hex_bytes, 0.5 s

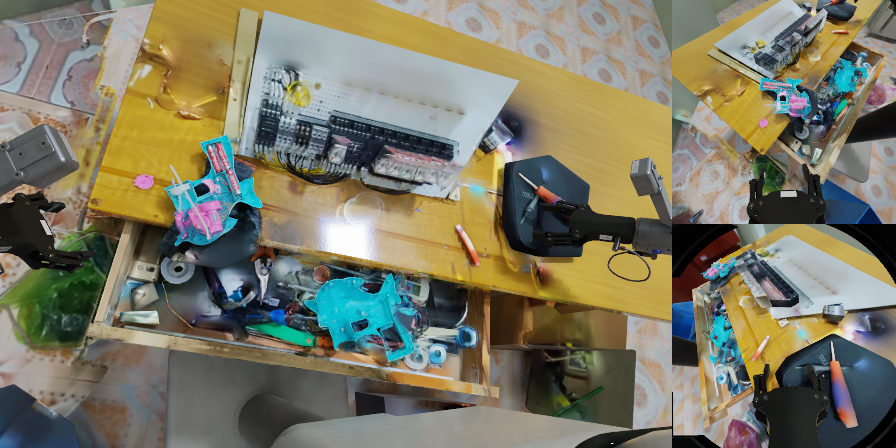R 598 605 250, -64 71 29, 58 19 79, 70. L -175 610 162, 43 86 28, 54 1 -84, 68. Camera 811, 28 91 31, 95 -30 0

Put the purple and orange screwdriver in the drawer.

610BCA4E46944F367B000800800800800800800042
